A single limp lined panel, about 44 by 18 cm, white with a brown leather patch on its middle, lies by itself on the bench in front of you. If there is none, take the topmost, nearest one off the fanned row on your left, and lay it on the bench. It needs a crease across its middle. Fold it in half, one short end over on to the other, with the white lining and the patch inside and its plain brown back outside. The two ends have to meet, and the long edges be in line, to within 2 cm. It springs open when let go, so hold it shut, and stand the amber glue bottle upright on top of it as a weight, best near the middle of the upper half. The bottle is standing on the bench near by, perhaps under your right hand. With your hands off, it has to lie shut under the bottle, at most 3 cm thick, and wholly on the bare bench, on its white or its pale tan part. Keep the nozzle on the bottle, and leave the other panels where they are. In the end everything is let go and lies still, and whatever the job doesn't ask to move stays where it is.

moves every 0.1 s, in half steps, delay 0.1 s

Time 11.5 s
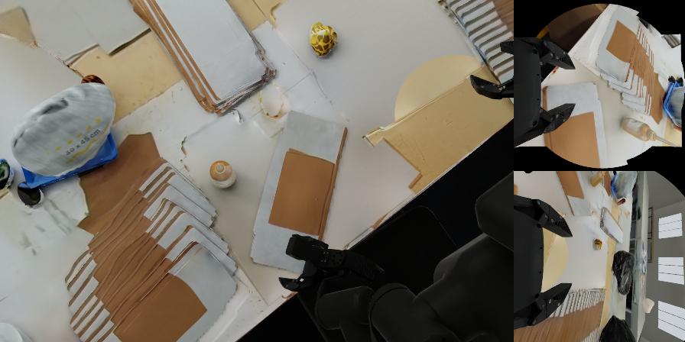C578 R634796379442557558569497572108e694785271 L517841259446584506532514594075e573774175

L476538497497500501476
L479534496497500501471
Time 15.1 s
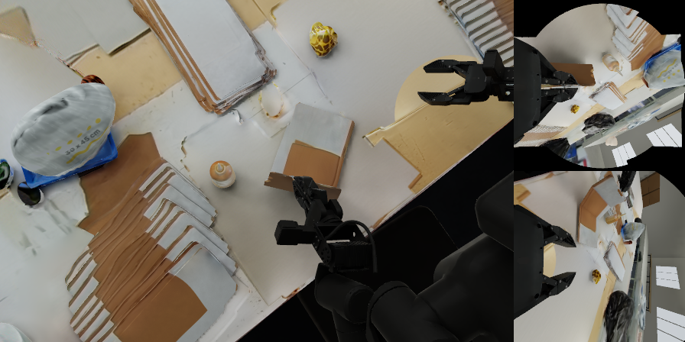C578 R600817371417554517520500598059e702781289 L527801314468563571523432570009e562784188

R443532490498476503489 L536512621496502502491e462564629
R443532490498476503484 L533528617492502505491
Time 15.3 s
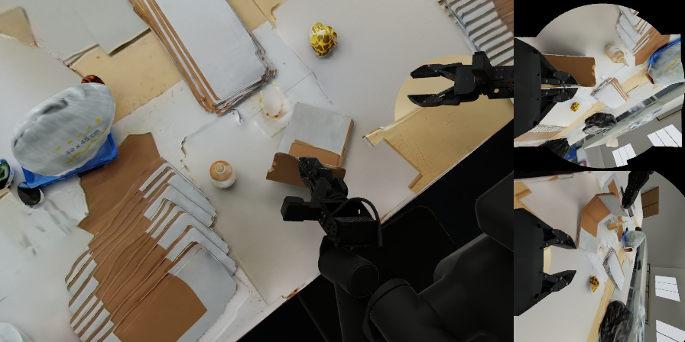C578 R595820370416553511513500599052e701782293 L529803323467563570523434571009e561789198

R441532489500476504489 L532542612488502504491
R441532492500476504484 L529558601482502506491e478522616
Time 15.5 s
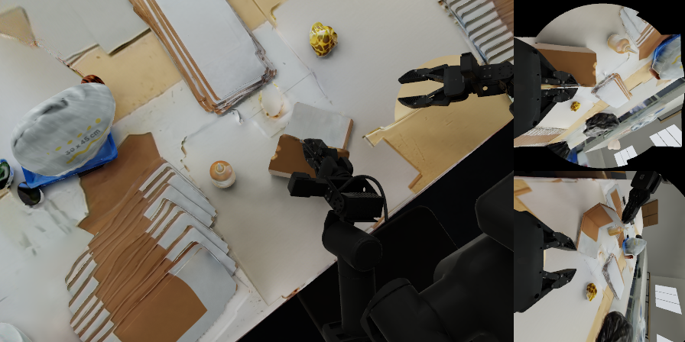C578 R589823368415553503504500600043e698782298 L533807334467566567525437574009e559793210

R441530492500474504489 L526566594481500507491e469512610
R442530495500476504484 L523576585478502510491
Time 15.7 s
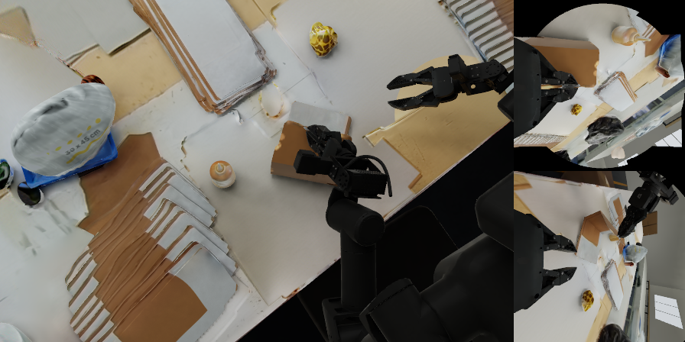C578 R584827366415552494493500600035e694783303 L535815343465570562526443578009e558794221

R440530494500476504489 L522586575473502509491
R439528493500476504484 L513602555470498510491
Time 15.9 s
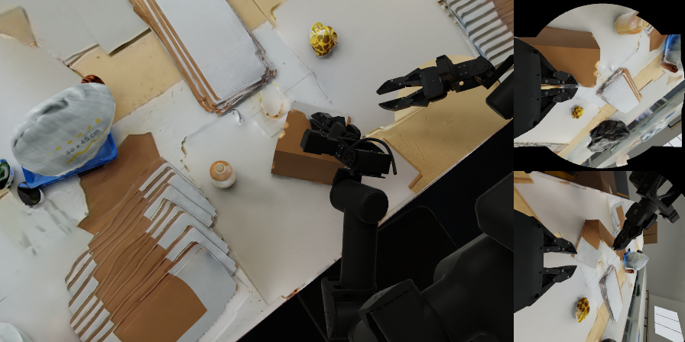C578 R577832364416551484481500598024e688784309 L538825353462575555529453584009e558794234

R438526494500478504488 L511610542469498509491e483486584
R438526494497478505486 L513590536477500507491e475484571
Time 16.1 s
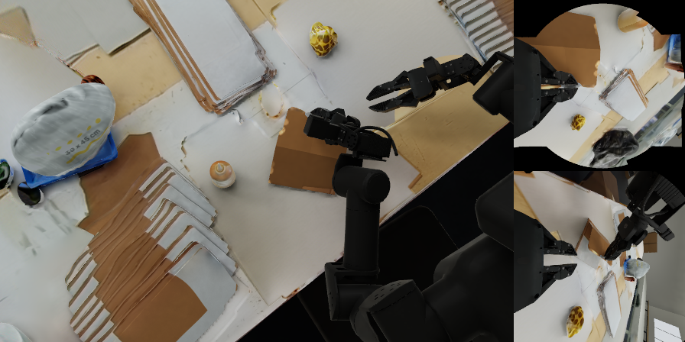C578 R572835363417551478474500597017e683785312 L539835355461579547528462588009e557793240

R438526494497476505491 L503572530483502508491
R444522498500480504487 L505562519487502506491
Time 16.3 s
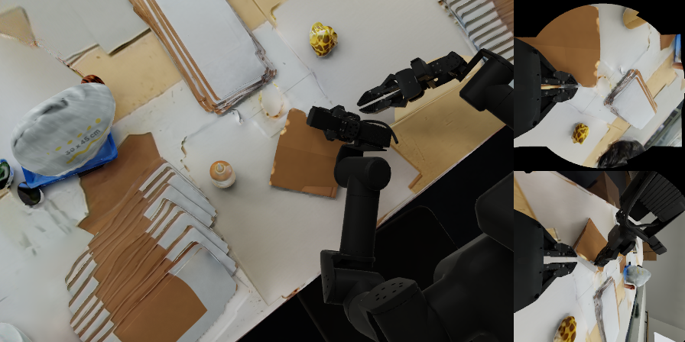C578 R565839361420550467463501593006e673784318 L539845358458581541530470590009e556792247

R452516501500484504491 L504552517488500504491
R472506504500494504500 L504526512493500503491e487490529
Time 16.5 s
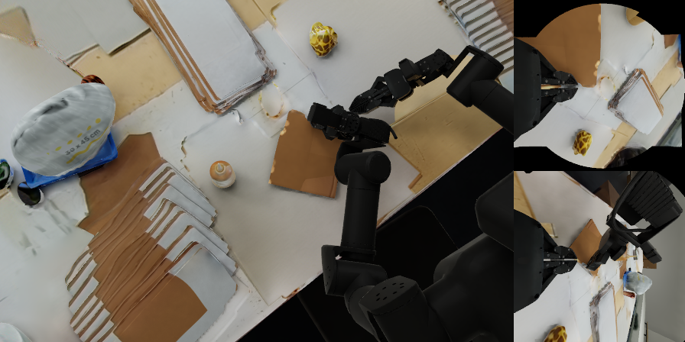C578 R562841361421549463458500591000e669784320 L539849359457582538530473592009e556791249

R488496509 L504502509
R496494510 L503502502
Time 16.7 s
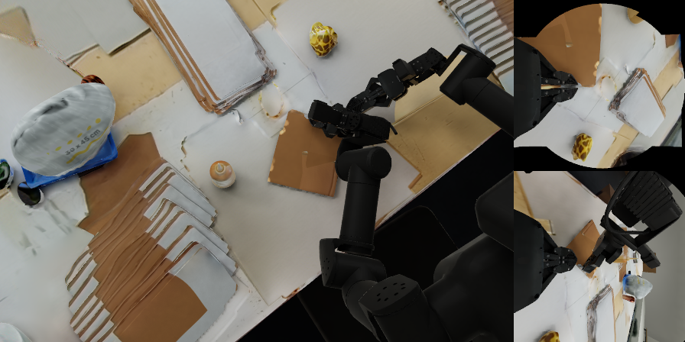C578 R561841361421549463457500590000e667784321 L539849360456582538531474592008e555790251

R497494508 L504502500
R496494507 L504502500
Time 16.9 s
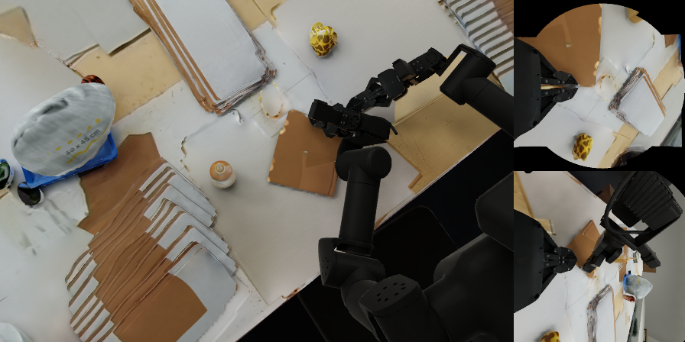C578 R561841361421549463458500591000e667784321 L539849360456581538531474592008e555790251

R497496505 L504502500
R500498504 L504502500
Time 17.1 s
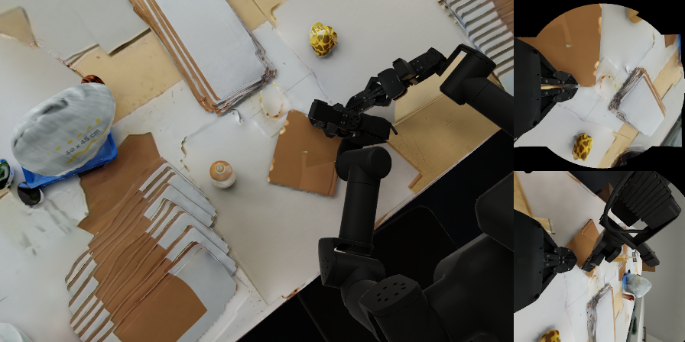C578 R561841361420548463458500591000e667784321 L539849360456581538531474592008e555790251

L504502500
hold
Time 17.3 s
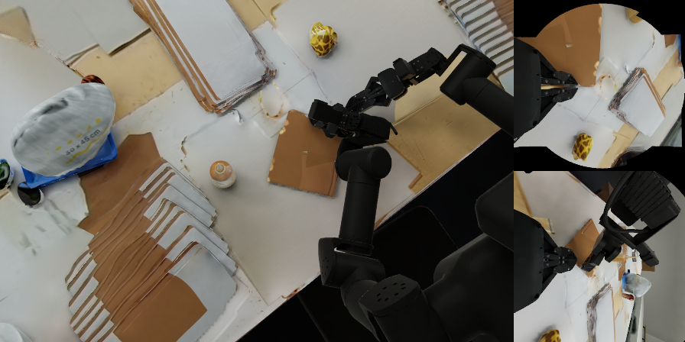C578 R561841361420548463458500591000e667784321 L539849360456581538531474592008e555790251

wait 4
R495508481
R490516463
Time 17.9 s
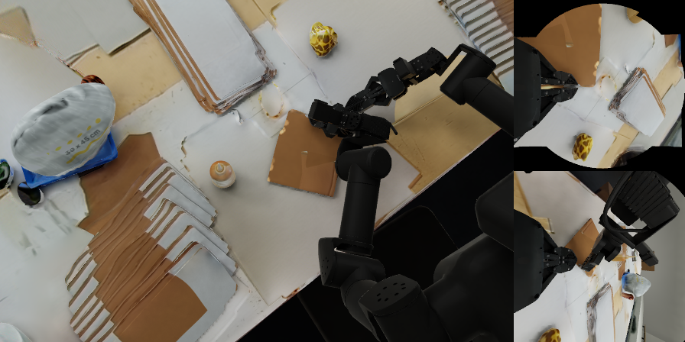C578 R560841360420548464459499591000e667784320 L539849360456581538531474592008e555790251

R486530442
R484534436 Le470494507
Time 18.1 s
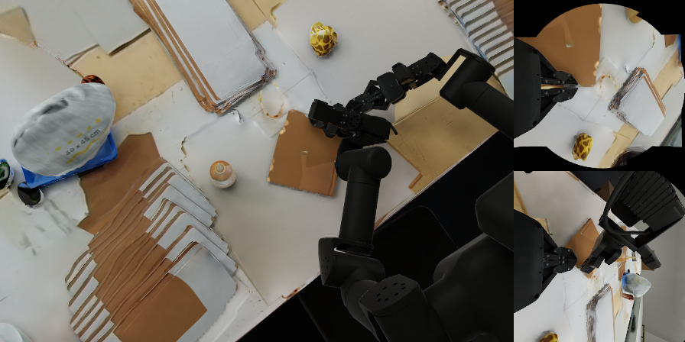C578 R559843357420548465459499591000e668785318 L539849360456581538531474592008e554790252

R489530449 Le462492507
R494526468
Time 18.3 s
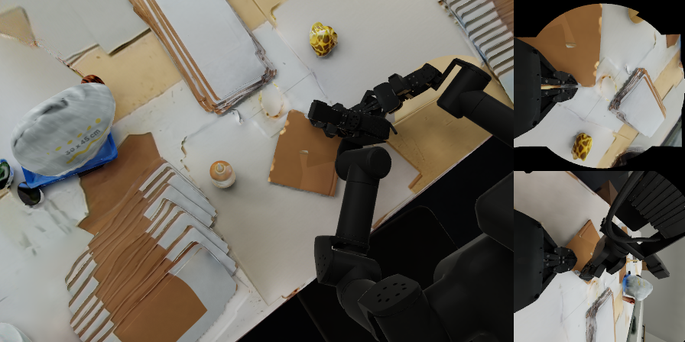C578 R558846351420548464459499591000e668787316 L539849360456582538530474592008e551789252

R496524483
R498526487
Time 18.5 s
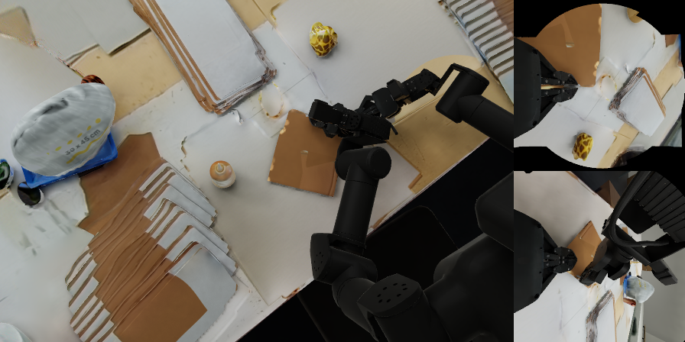C578 R557849350420548464459499591000e667787315 L539849360456581538531474591008e550789253

R498516492 L503498499500500500519e478494505
R498506496 L503496499500500500519e472492506
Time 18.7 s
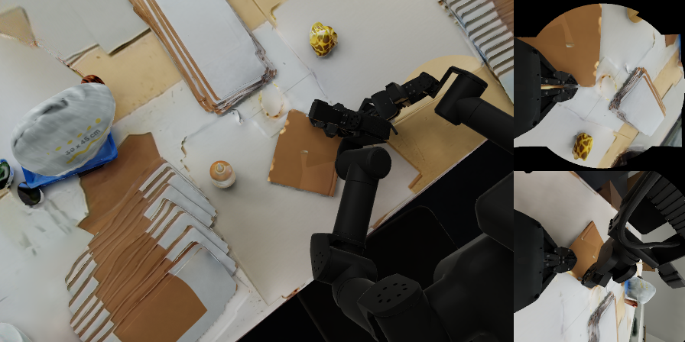C578 R557850350420548464459499591000e666787315 L539849360457582538530473592010e549789253

R498504496e504494509 L503494499500502500519
R499504494e505494510 L498496496498500499509
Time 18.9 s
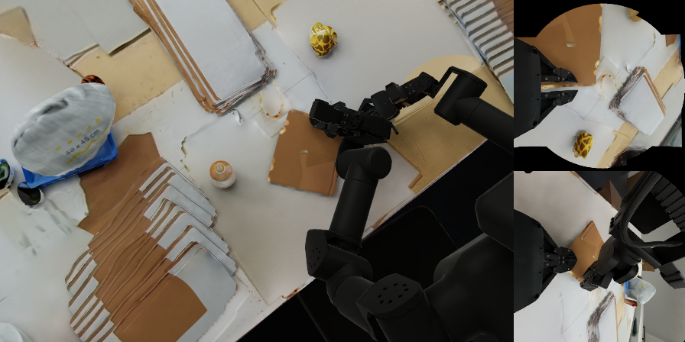C578 R557850350419547464459499591000e666787316 L540849361457582539531473591025e547788253

R503504495 L508474476497500501509
R502504497 L517450457499500502507
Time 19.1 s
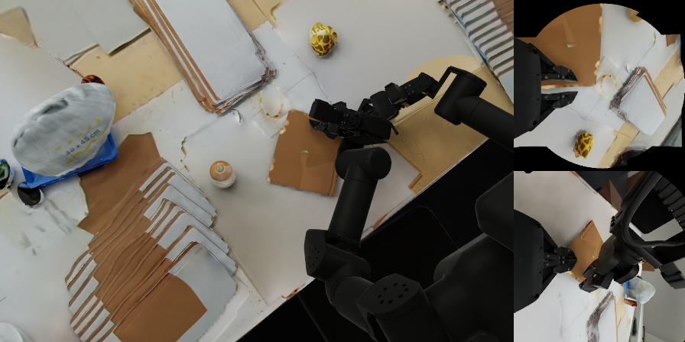C578 R557849349420548464459499591000e667786316 L541846357457582537531475592031e546789251

R502504497 L510434438502504501514e454504448
R502504497 L494428423502504501511e441500435
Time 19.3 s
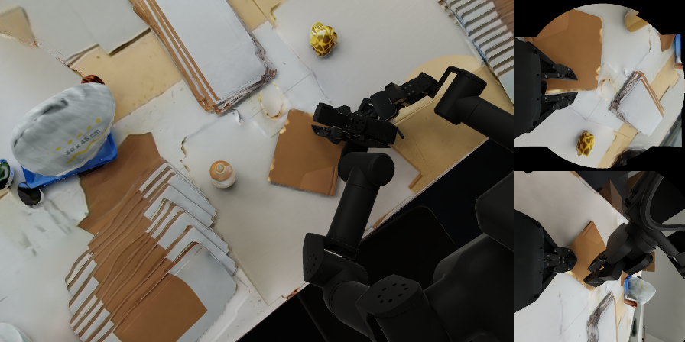C578 R557850349420548464459499591000e667786316 L541840349457582537532475592038e540789245

R502504497 L455438425499514509521
R501504498 L433454430497524512516
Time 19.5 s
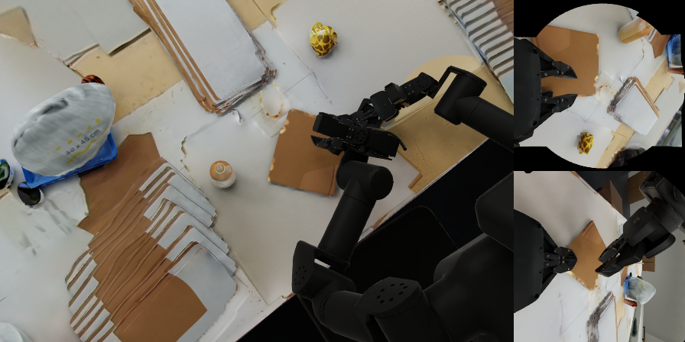C578 R557850349420548464459499591000e667786316 L537835342457581539539478589050e532787237

L407464430495522516521
L404466435496522514514
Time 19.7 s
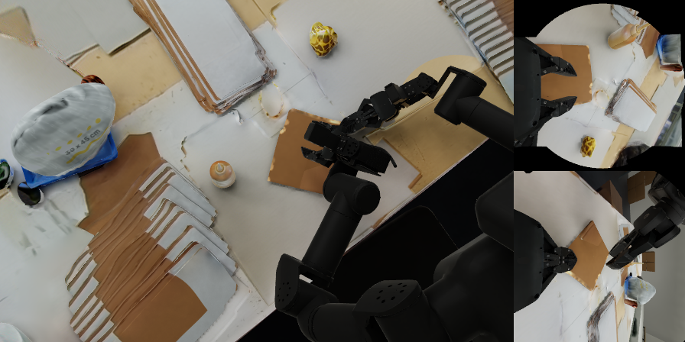C578 R557850349420548464459499591000e667786316 L527832334456580541547482586061e522782229

L403468437496522514520e427446412
L401468436496520514514e434438412
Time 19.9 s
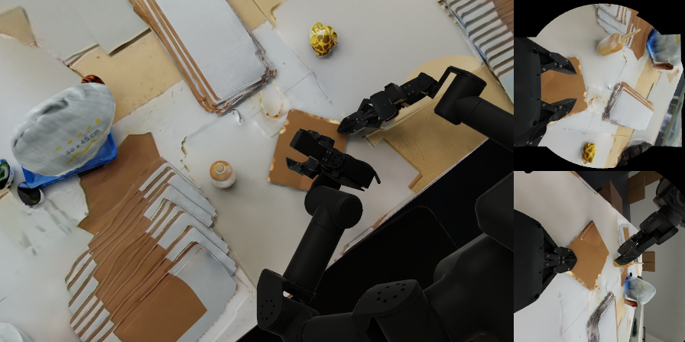C578 R557850349420548464459499591000e667786316 L520830329456579542554485583069e517778222

L405470434496520514520
Re506496509 L402468434496520514514
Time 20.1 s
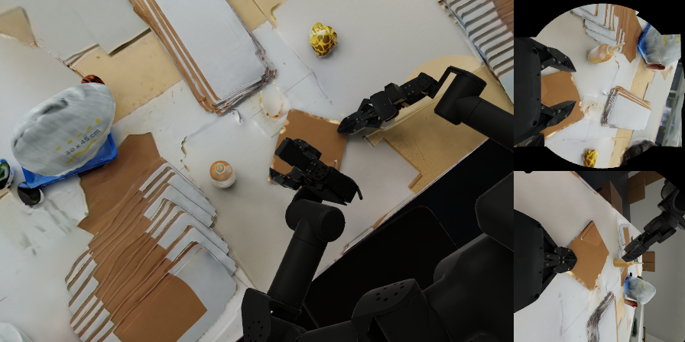C578 R557850349420548464459499591000e667786317 L510828322456578544560489579080e510770214

Re506494509 L402468434496520514520
L402468434495522516515
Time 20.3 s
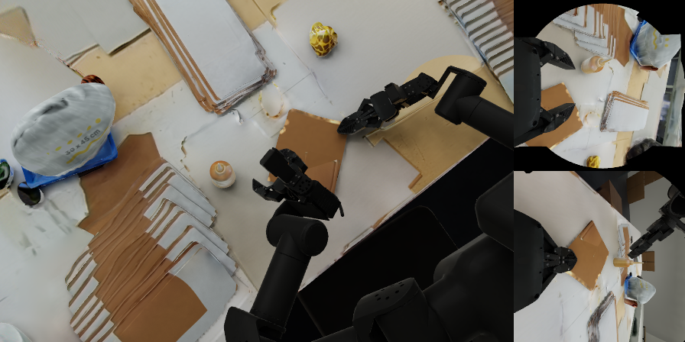C578 R557850349420548464458499591000e667786317 L498825314457577547568494573094e502756204

L418474442494518513517
L431478452495514511511
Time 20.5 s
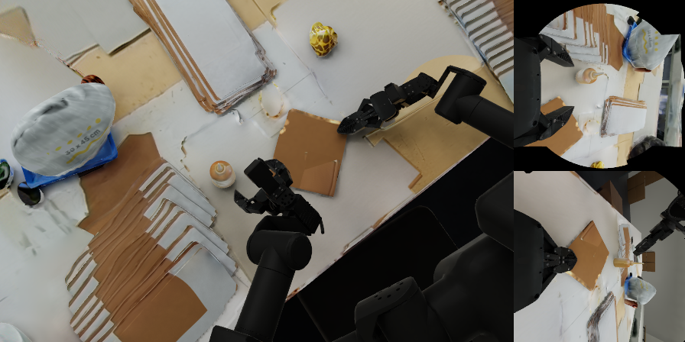C578 R557850349420548464458499591000e667786318 L490823308456576548573498568103e498746199

L465486476499508506506
L488492493
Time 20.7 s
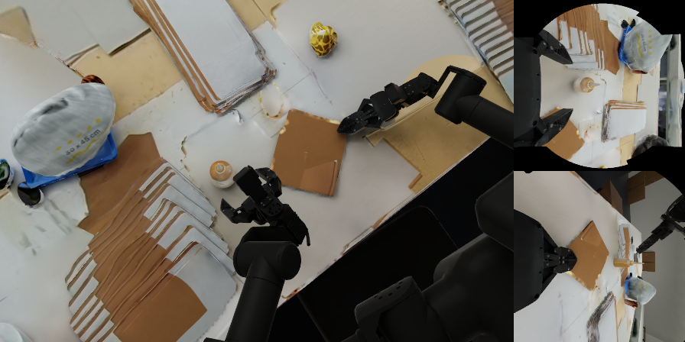C578 R557850349420548464458499591000e667786318 L486822306456576548574500567108e497742198

L505496503
L502494504
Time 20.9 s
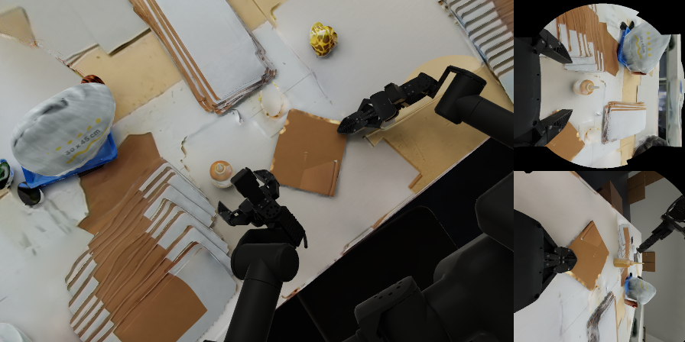C578 R557850349420548464458499591000e667786318 L486822305456576548574500567108e497741197

L502494504
L502494504
L501496503
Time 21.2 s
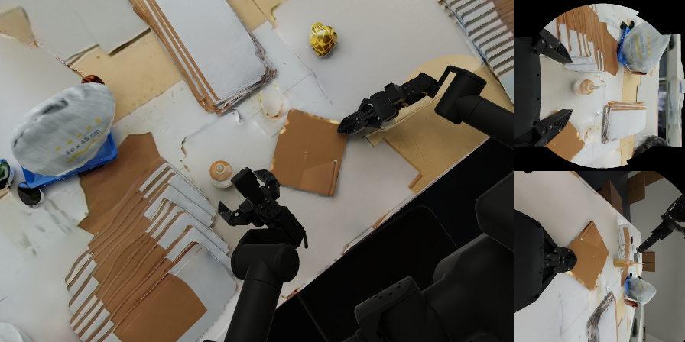C578 R557850349420548464458499591000e667786318 L487822306456576549574500567108e497741197

L499496502
hold
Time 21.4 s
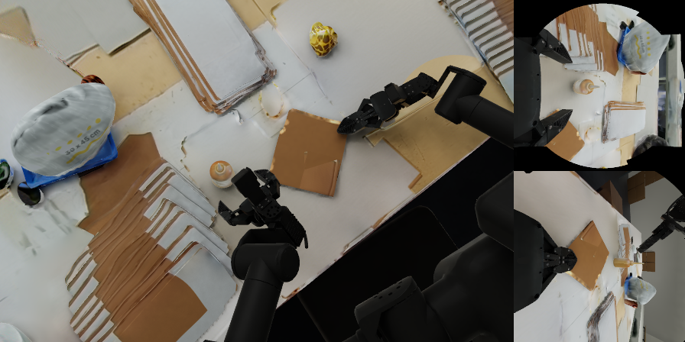C578 R557850349420548464458499591000e667786318 L487821306456575549574500567108e497741197

hold
hold
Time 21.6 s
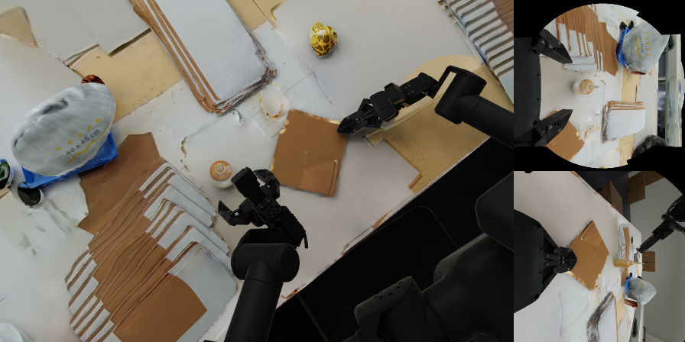C578 R557850349420548464458499591000e667786318 L486822306456575549574500567108e497742198

hold
L490516513
L480534525
L469552535
